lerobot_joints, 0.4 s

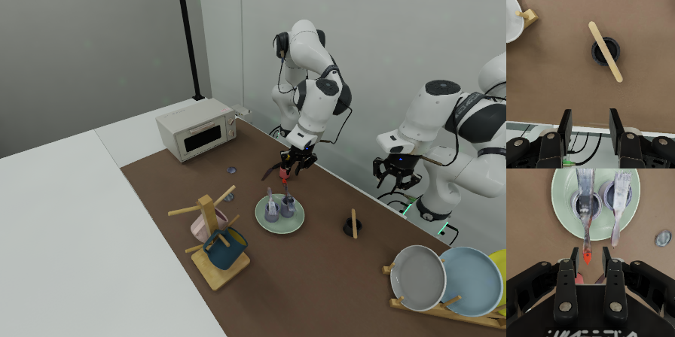R joints 24 10 22 -101 -14 108 -1, 454 -13 199, 9 -13 -99, 79 -60 16, 32. L joints -9 -43 -17 -145 -11 104 -19, 307 268 231, 0 0 -100, 8 -100 0, 39. Camera 993 370 787, -49 -56 -66, -75 66 0
{"right_j1.pos": 23.7, "right_j2.pos": 10.4, "right_j3.pos": 22.1, "right_j4.pos": -100.6, "right_j5.pos": -14.1, "right_j6.pos": 108.3, "right_j7.pos": -1.3, "right_grip.pos": 37, "left_j1.pos": -8.9, "left_j2.pos": -43.4, "left_j3.pos": -16.8, "left_j4.pos": -144.7, "left_j5.pos": -11.4, "left_j6.pos": 103.7, "left_j7.pos": -19.5, "left_grip.pos": 45}

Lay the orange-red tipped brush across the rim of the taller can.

{"right_j1.pos": 23.4, "right_j2.pos": 11.2, "right_j3.pos": 22.3, "right_j4.pos": -98.0, "right_j5.pos": -12.2, "right_j6.pos": 105.5, "right_j7.pos": -3.4, "right_grip.pos": 37, "left_j1.pos": -8.9, "left_j2.pos": -43.4, "left_j3.pos": -16.8, "left_j4.pos": -144.7, "left_j5.pos": -11.4, "left_j6.pos": 103.7, "left_j7.pos": -19.5, "left_grip.pos": 46}
